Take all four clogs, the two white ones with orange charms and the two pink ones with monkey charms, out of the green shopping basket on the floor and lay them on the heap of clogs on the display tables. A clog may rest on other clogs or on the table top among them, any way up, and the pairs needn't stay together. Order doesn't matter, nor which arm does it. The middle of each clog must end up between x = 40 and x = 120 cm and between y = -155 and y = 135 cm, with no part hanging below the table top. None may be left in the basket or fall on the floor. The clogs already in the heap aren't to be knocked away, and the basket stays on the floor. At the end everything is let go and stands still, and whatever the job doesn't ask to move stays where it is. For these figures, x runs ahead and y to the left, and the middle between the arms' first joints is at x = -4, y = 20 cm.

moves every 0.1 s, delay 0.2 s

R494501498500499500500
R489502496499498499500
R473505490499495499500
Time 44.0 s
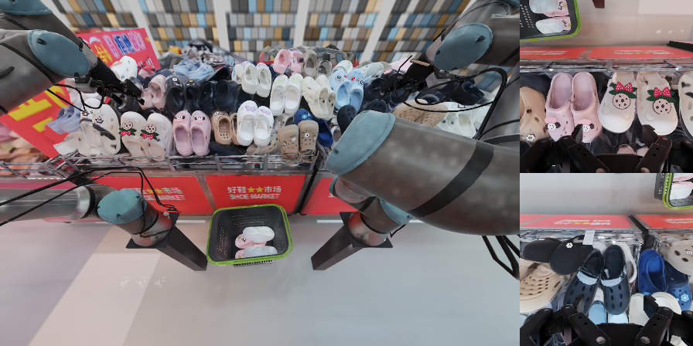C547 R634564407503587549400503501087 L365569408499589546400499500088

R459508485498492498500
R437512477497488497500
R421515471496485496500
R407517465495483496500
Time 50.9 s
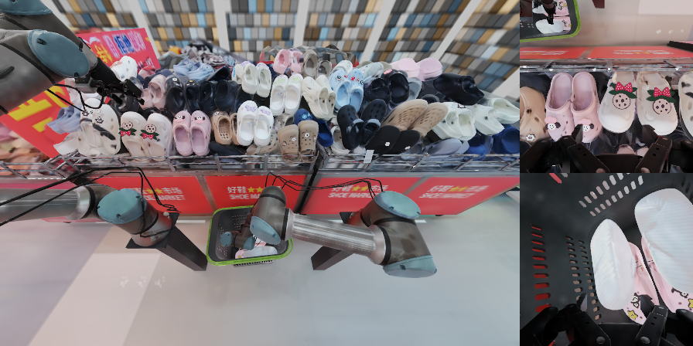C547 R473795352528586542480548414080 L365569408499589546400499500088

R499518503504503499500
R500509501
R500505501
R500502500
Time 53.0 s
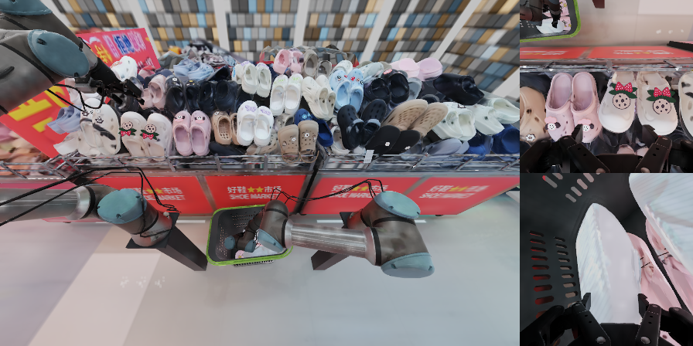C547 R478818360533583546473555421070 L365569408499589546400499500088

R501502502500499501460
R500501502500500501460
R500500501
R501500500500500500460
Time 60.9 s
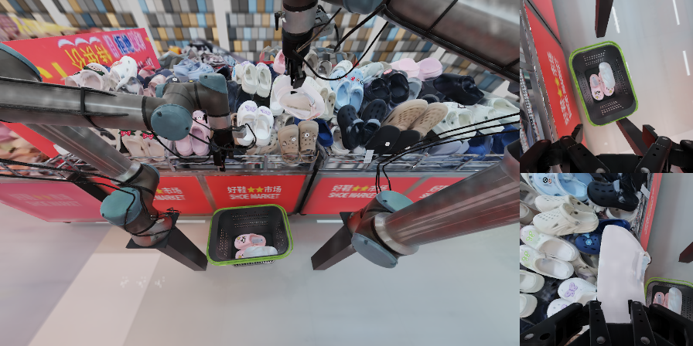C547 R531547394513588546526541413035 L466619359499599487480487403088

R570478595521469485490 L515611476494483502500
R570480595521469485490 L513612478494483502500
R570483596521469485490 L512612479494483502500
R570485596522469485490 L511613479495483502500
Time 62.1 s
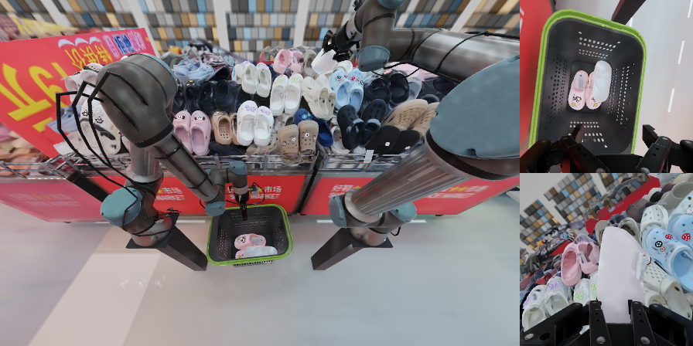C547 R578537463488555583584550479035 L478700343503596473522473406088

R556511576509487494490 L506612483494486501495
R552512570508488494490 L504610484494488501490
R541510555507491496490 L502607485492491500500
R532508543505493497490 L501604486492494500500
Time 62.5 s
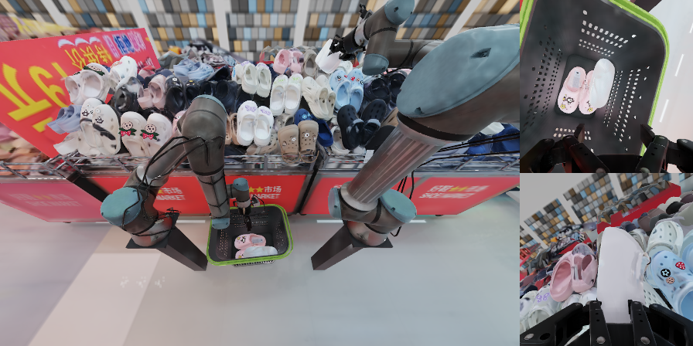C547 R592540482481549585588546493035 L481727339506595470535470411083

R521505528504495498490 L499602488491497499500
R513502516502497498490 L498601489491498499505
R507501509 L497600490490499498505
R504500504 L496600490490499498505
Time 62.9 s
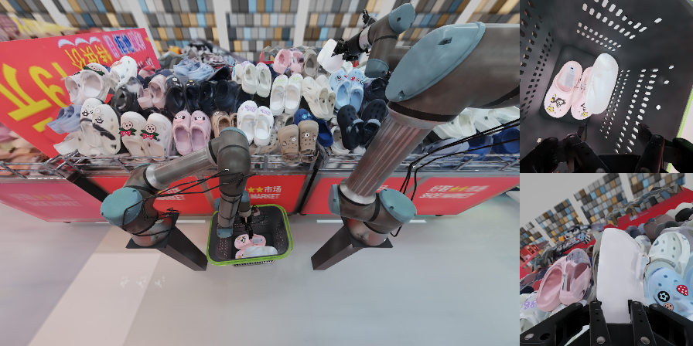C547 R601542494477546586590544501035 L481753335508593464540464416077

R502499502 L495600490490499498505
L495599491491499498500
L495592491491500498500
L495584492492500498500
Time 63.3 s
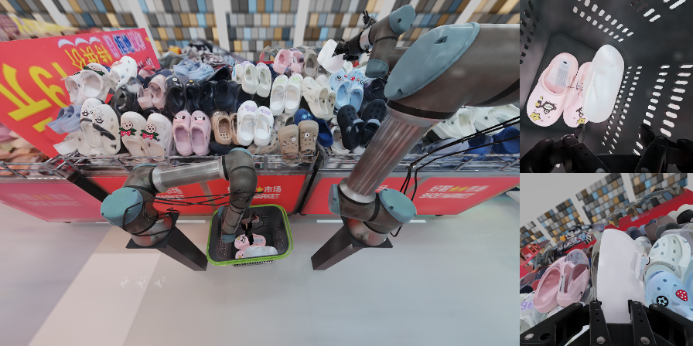C547 R602542495476545586590543502035 L481777333510590457540457419083

L495567494494500498500
L496551495495500499500
L497533497497500499500
L498520498
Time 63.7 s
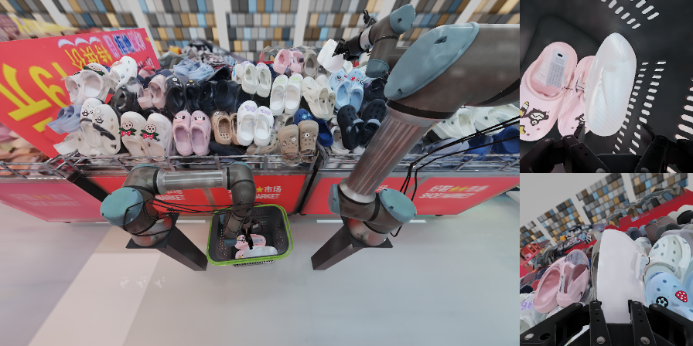C547 R602542495476545586590543503035 L480797331511586451540451423083

L499511499
L499506499
L499503499
hold
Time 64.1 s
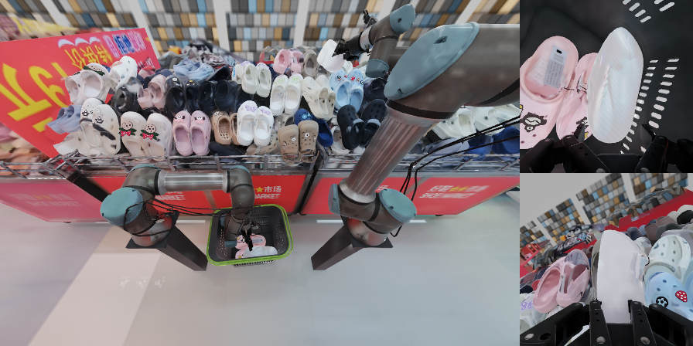C547 R602542495476545586590543503035 L480803331512585449539449424083

hold
hold
hold
hold
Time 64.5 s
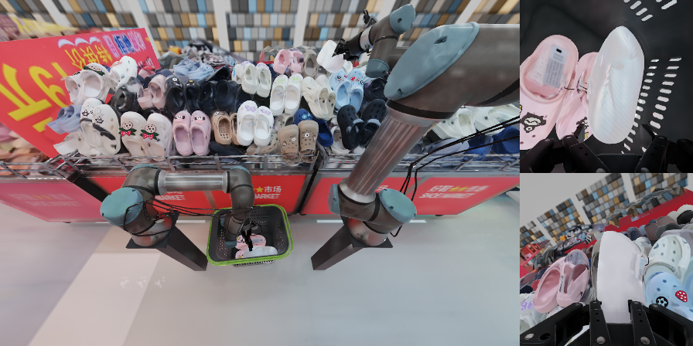C547 R602542495476546586590543502035 L479804331512585449539449424083

hold
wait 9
R500505501502501501490 L502504499500499500500
R500509502503502501490 L503508498501497501500
R500516504505503501490 L506517494501494501500
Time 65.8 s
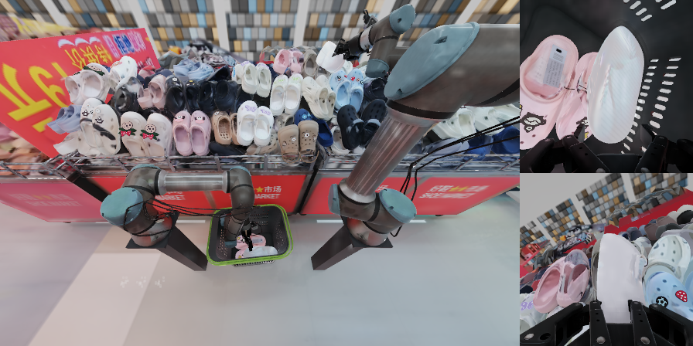C547 R602542495476545586590543503035 L479803331512585449539449424083

R500521506507504501490 L508526489502492501500
R500526507508505501490 L508530487502493501500
R500528507509505501490 L507531485501495501500
R501526507508505501490 L505529485
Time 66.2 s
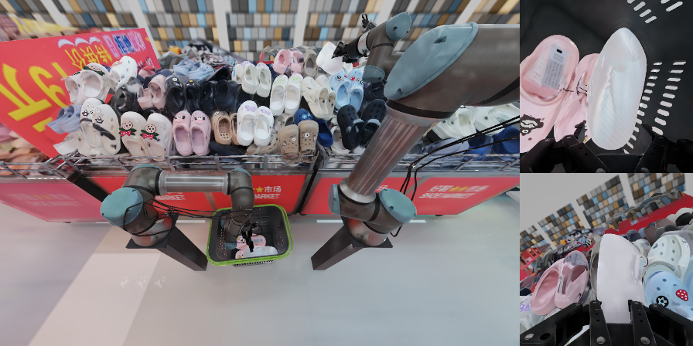C547 R602544496477542588590543502035 L481806330513586450542450424083

R501524506508504501490 L503527486
R501518504505503501490 L502525486
R500513503503502500490 L502524487
R500508502502501500540 L502522488
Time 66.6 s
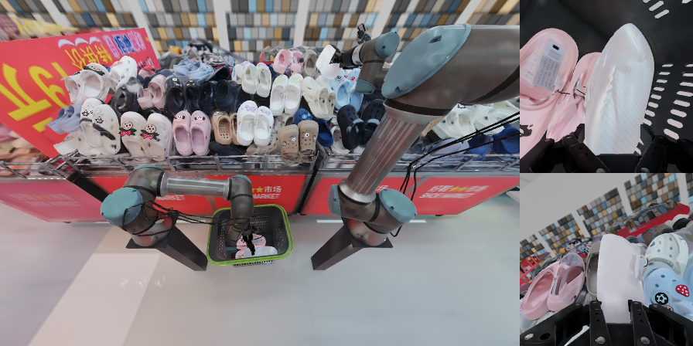C547 R602551498481535592590544502035 L483814326515586452545450426083

R500505501501501500540 L501520489
R500503501500500500540 L500514492
R500502501500500500540 L500510495
R501500495500500500540 L499506497500500500460
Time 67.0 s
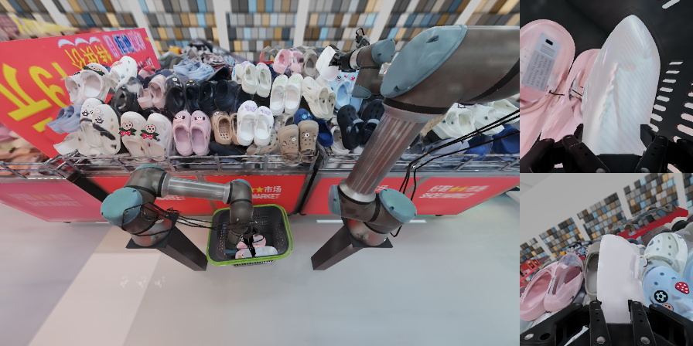C547 R602553498482533593590544502035 L484819323515586452545450426083

R502498490500500500536 L499503499500500500460
R505492477500500500521 L498502499500500500460
R507486466500500500513 L498501500
R508484456500500500512 L499500500500500500460
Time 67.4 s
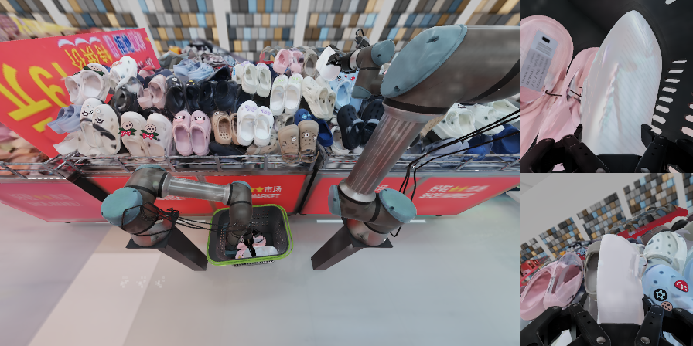C547 R602553497482533593590544502075 L484820322515586451545450426077

R508483449500500500505 L499500500500500500460
R504483439 L499495500500500500460
R500483430 L499489501500500500460
R495482416 L498477501500500500460
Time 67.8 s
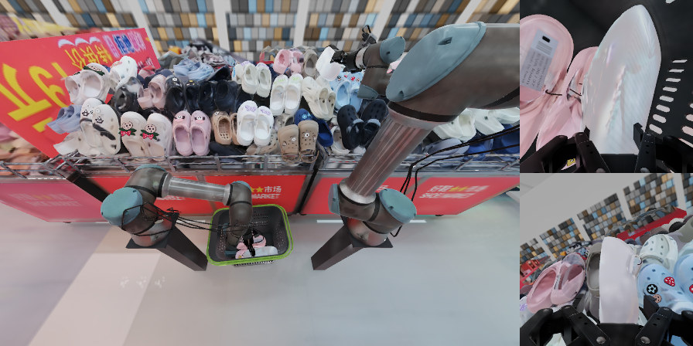C547 R604550488482533593590544502088 L484820322515586451545450426061

R490482405 L500466502500500500460
R484483398498501500500 L499457503501500500460
R478484395497501500500 L499450504502500500460
R472488399487506502500 L496438507506500502460
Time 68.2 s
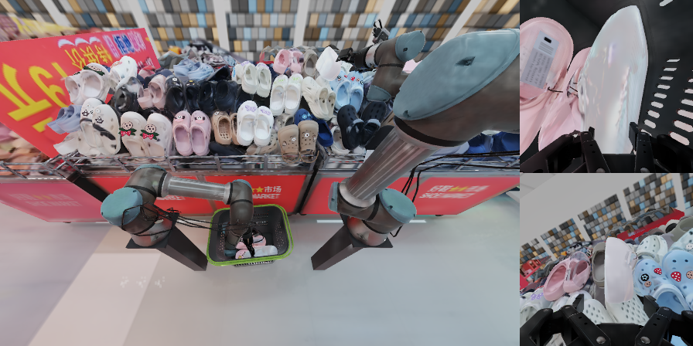C547 R603545469482533593590544502088 L483816322515586452545451426048

R467491404477511503500 L494427509509501503460
R462494409468515505500 L492413512513501504464
R457495411463517505500 L491403514516501505464
R455496412460518505500 L489395516517501505464
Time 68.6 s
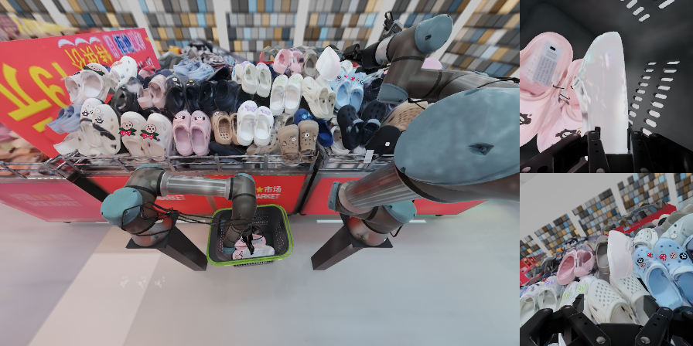C547 R597542445486541590589545494088 L483802324514588455546454424036

R454498413458519505500 L488391517518501505490
R456504416458519505500 L488388518518501505490
R459509419457520505500 L488387518519501505490
R464519424457520504500 L487387518519501505490
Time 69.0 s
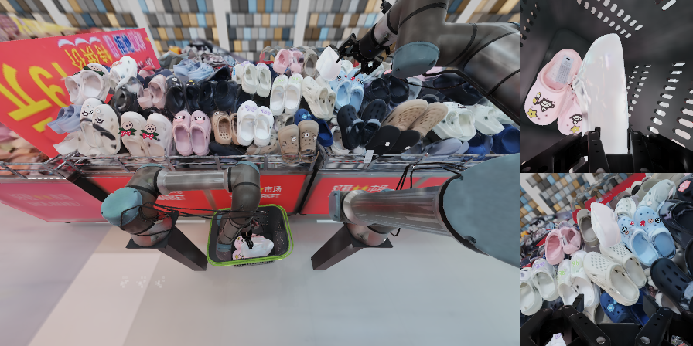C547 R586541425495568573584543466088 L481778327510594468547467418036

R469527428457520504500 L487387519519501506490
R475538434458520504500 L487387519516501505490
R480547439459519505500 L487387519513501504490
R486550449463517504500 L487387519511501503490
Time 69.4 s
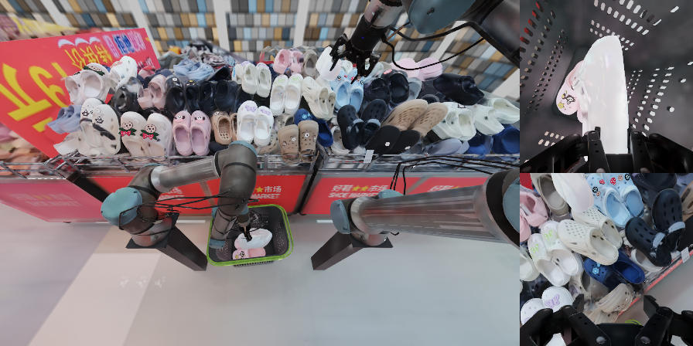C547 R576546407501590545574530439088 L479750332505598483547482414036

R490550457466516504500 L488388519509501503490
R494541468474512503500 L488390519508500502490
R497533477480509503500 L488391518507500502490
R499521486487506502500 L489402517506500502490
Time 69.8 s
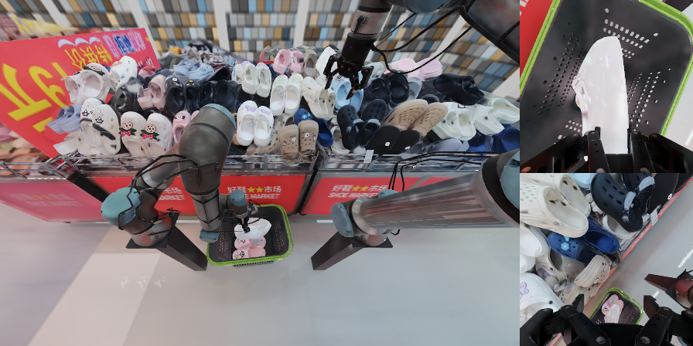C547 R572558394501599514563510423088 L477723336502600493547493412036

R500513491492504501500 L490413515505500502490
R500507495496502501500 L491433512504500501490
R500503497 L493449509
R500501498 L495468506
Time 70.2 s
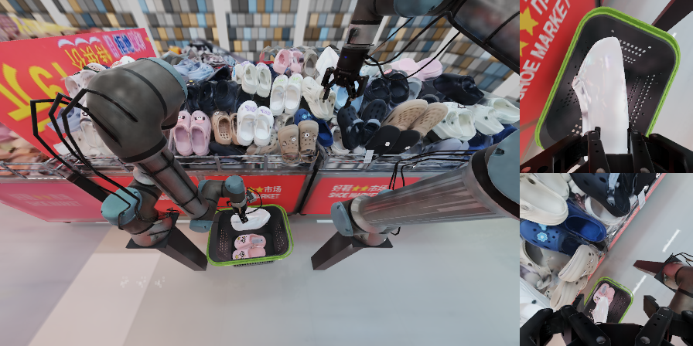C547 R572564390500600501558501419088 L475699340501600498547498412036

L496481504
L498490502
L498495501
L499498501
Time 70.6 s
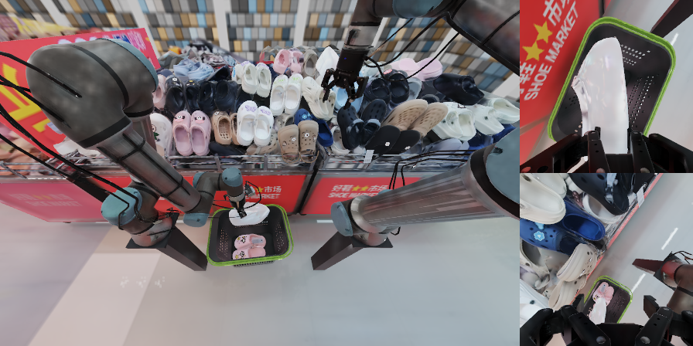C547 R572565390500600500558500418088 L474689342501600500547500412036

hold
hold
hold
hold
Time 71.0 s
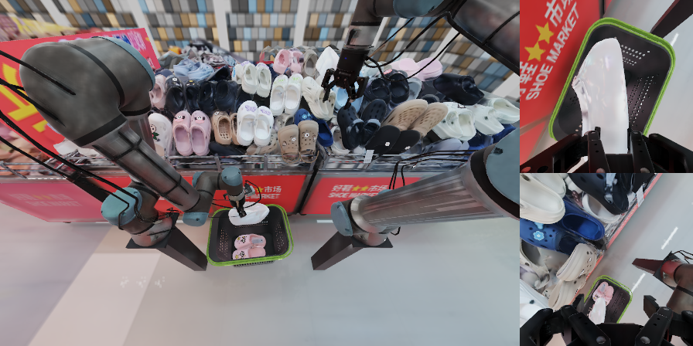C547 R572565390500600500557500418088 L473688342501600500547500412036

hold
hold
hold
hold
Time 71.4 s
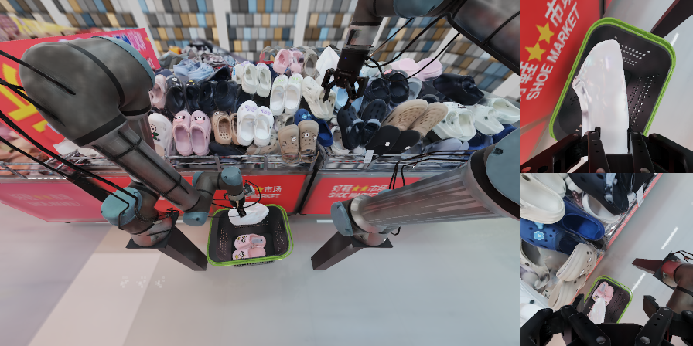C547 R572565390500600500558500418088 L473688342500600500547500412036

hold
L499495501
L499489501
L498472504
L498457506501499500490
L497435509501498499490
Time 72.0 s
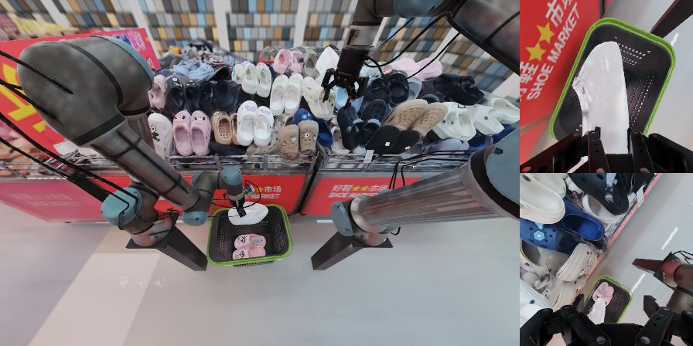C547 R572565390500600500558500418088 L473687342500600500547500412036

L496418511501497499490
L495403513501496499490
L494394515501496498490
L493389515501496498490
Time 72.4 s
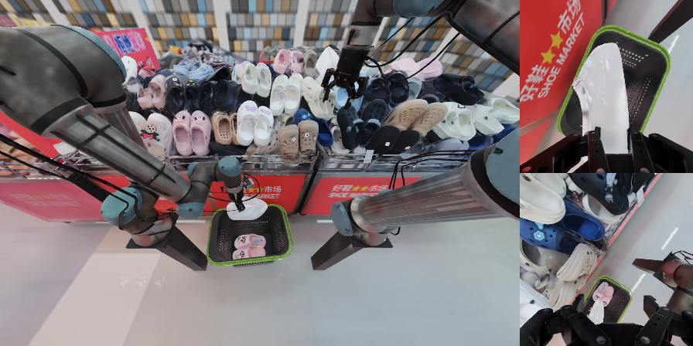C547 R572565390500600500558500418088 L472674344501600501548500412036

L492386516501496498490
L491384516502496498490
L491383516502496498490
R499501499 L491383516502496498490
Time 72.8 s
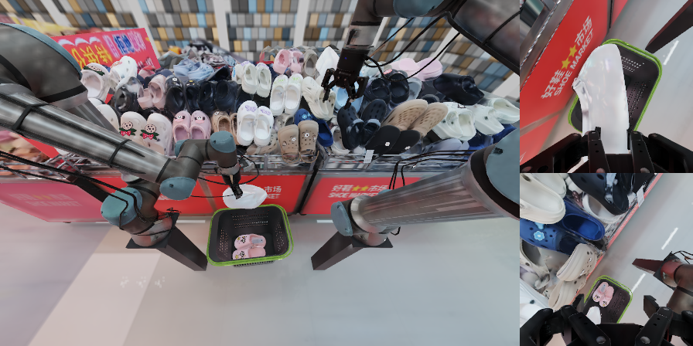C547 R572565390500600500558500418088 L471648348502600502551500414035

R498501499 L491383516502496498490
R490504496 L491383516501496498490
R483507492500501500500 L491383516501496498490
R467514485499503500500 L491384518501496498490
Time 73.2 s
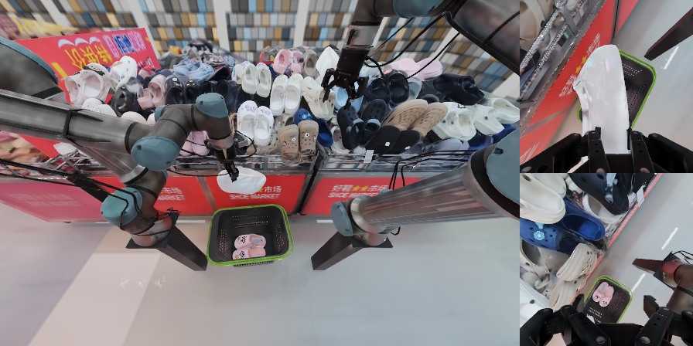C547 R571565390500600500558500418088 L470620352503600503554501416035

R453519479499504500500 L491384519501496498490
R436528471499505500500 L491386524502496498490
R423536465499506500500 L490387528502496498490
R415545460499507500500 L490389536502495498490
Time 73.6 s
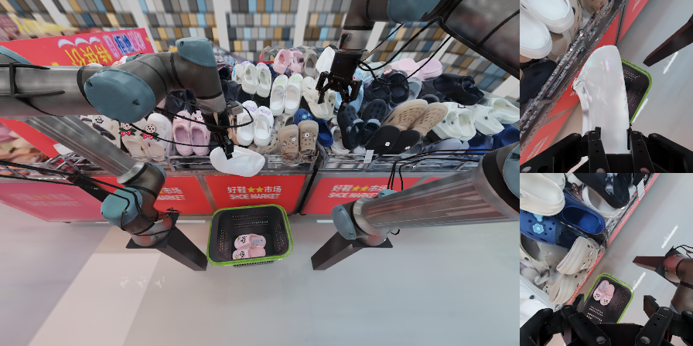C547 R564567387500600500556500417088 L468592356505600504557501418035

R411552457499507500500 L489392542502495498490
R411560455499508500500 L488397552504489496490
R413566455498508500500 L488402560506483493490
R418574456498508500500 L487411572508476490490
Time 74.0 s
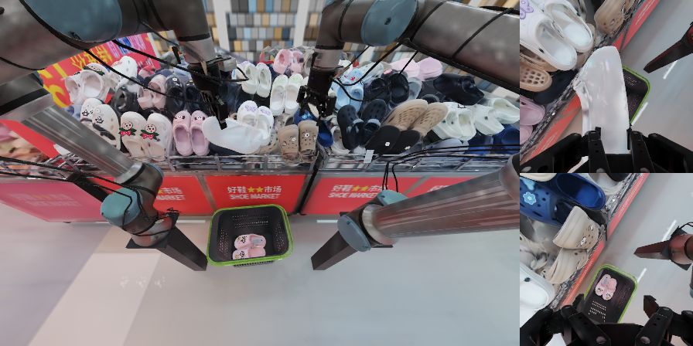C547 R545577378500600499552499414088 L466566364506600506560501420035

R422580457498508500500 L487419581510471488490
R429587459498508500500 L486431591511468486490
R434592461499508501500 L485440598512466486490
R441597463499509501500 L485451604513465485490
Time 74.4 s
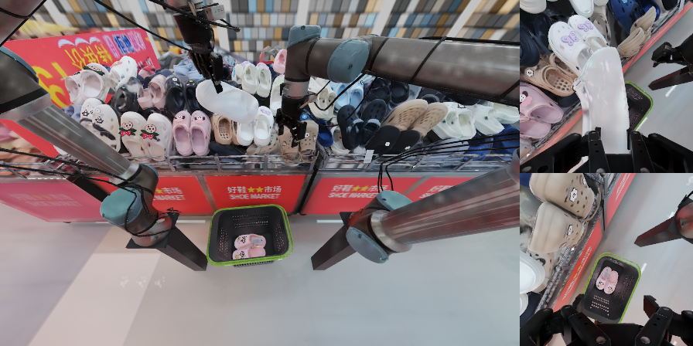C547 R524594368500600498546498411088 L464544380512598514573501432035

R447601465499509501500 L485459608513465485490
R454605467499508500500 L485468612513465485490
R460608469498508500500 L485474614513465485490
R467612472498508500500 L484481614512467486490
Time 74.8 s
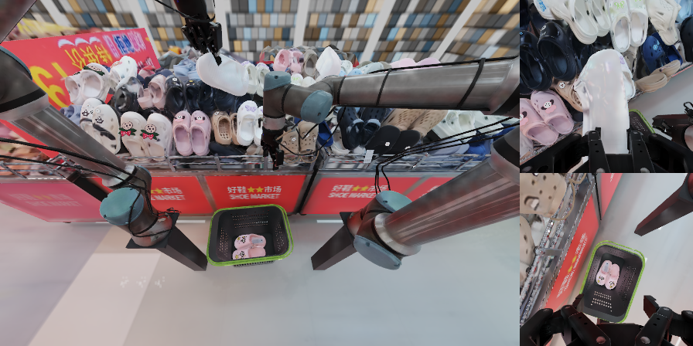C547 R509617360499600497539498408088 L461531405518594528589497455035

R472614474498508500500 L484486613511469486490
R476615476499508500500 L485492609509474489490
R479616477499507500500 L485497606507480491490
R480616477499507500500 L486503603506484493490
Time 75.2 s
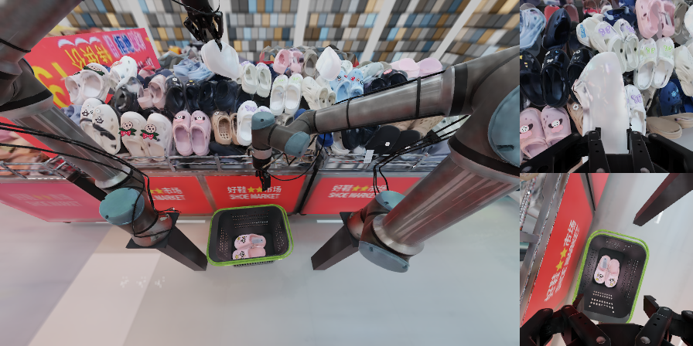C547 R500643353498600496533497406088 L458526432519589542597489481035

R481616477499507500500 L486507601505487494490
R482617477499507500500 L486512600504489495490
R482617478499508501500 L486515599504490495490
R483617478499508501500 L487517591504491496490
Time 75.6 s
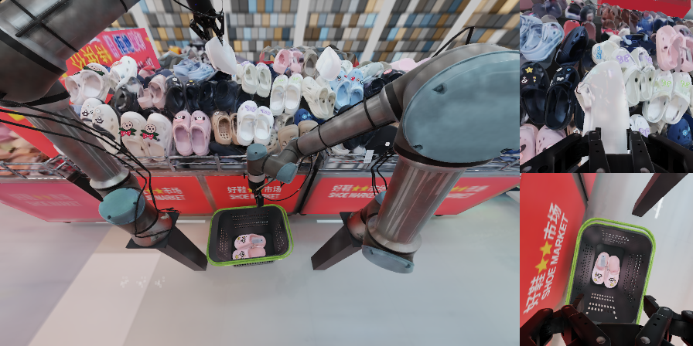C547 R495671348498600495527496404088 L455527457517585550598483495034

R483617478498508501500 L488517583503491496490
R484617479498507500500 L491514566503493497490
R483617480498507500500 L493511550502495498490
R485616481499507500500 L496507532501497499490
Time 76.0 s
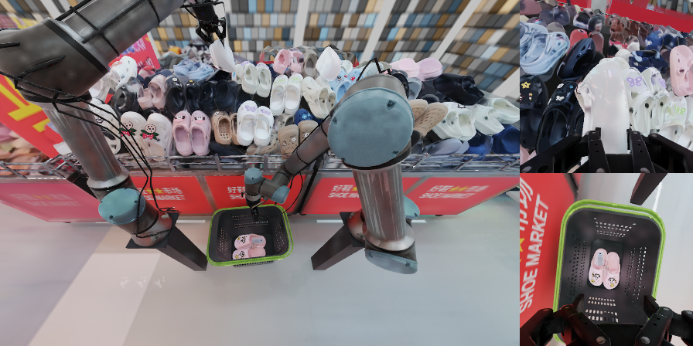C547 R490699343497600494521495402088 L452531480516583554598480502035

R486616481499507500500 L498504519
R489613483499505501500 L499502510
R490611484499504501500 L499500505
R492608485498502501500 L500500502
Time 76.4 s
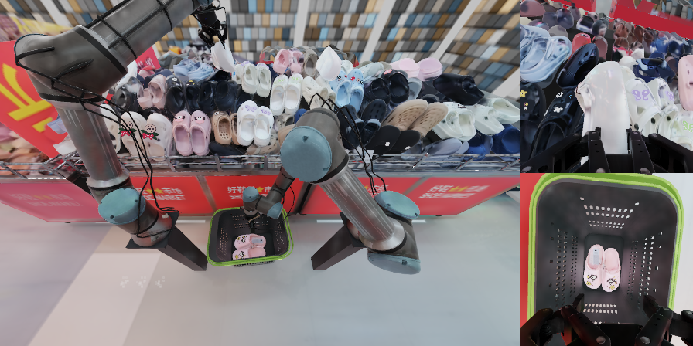C547 R486727339497600493515494401088 L450533489515582555598478505035

R494606486
R495604487
R497604488498500501500
R498603488
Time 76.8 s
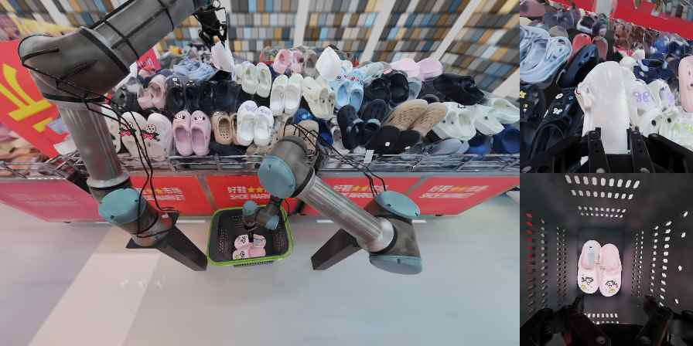C547 R483753335496600492513493401088 L450533490515582555597478505035

R498603489498500501500
R499603489
R499603490498500501500
R500596491
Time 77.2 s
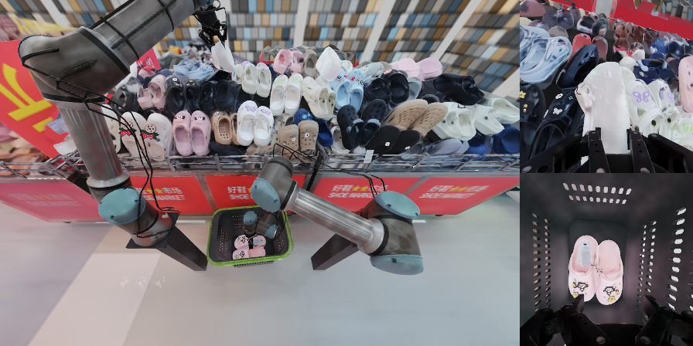C547 R482778332495599491513492401088 L450533490515582555597478505035

R500589491
R500571493498500501500
R501555494
R501536496
